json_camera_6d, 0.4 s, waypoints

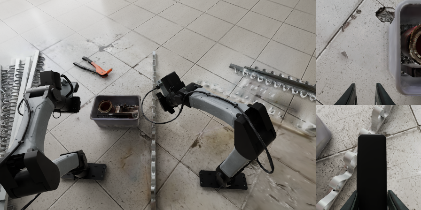R 36 -13 848, -29 10 95, 84 -45 30, 30. L -370 11 786, -1 16 99, 100 1 1, 22. Camera 828, 1 -56 -83
{"right": {"position": [0.036, -0.013, 0.848], "rotation": [-0.463, -0.885, -0.045, 0.839, -0.454, 0.300], "gripper": 0.030}, "left": {"position": [-0.370, 0.011, 0.786], "rotation": [0.008, -0.986, 0.164, 1.000, 0.009, 0.006], "gripper": 0.022}}

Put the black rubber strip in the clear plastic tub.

{"right": {"position": [-0.144, -0.041, 0.815], "rotation": [-0.779, -0.604, -0.165, 0.475, -0.742, 0.474], "gripper": 0.000}, "left": {"position": [-0.370, 0.011, 0.786], "rotation": [0.008, -0.986, 0.164, 1.000, 0.009, 0.006], "gripper": 0.021}}
